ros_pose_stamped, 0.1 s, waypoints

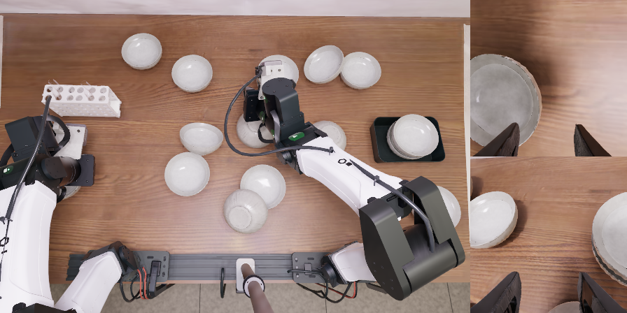R 420 -51 137, 78 32 -53, 24 -95 -22, 39. L 221 360 115, 27 22 -94, 5 -97 -22, 39. Camera 59 -4 785, 28 -1 -96, 1 -100 1
right_pose: {position: {x: 0.4201, y: -0.0510, z: 0.1370}, orientation: {x: -0.874, y: -0.056, z: -0.458, w: 0.152}}
right_gripper: {position: 0.0392}
left_pose: {position: {x: 0.2207, y: 0.3596, z: 0.1150}, orientation: {x: -0.984, y: -0.009, z: -0.140, w: 0.112}}
left_gripper: {position: 0.0389}

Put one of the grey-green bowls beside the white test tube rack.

right_pose: {position: {x: 0.4665, y: 0.0048, z: 0.1192}, orientation: {x: -0.908, y: -0.060, z: -0.375, w: 0.174}}
right_gripper: {position: 0.0379}
left_pose: {position: {x: 0.2164, y: 0.3738, z: 0.0876}, orientation: {x: -0.989, y: -0.005, z: 0.007, w: 0.149}}
left_gripper: {position: 0.0381}
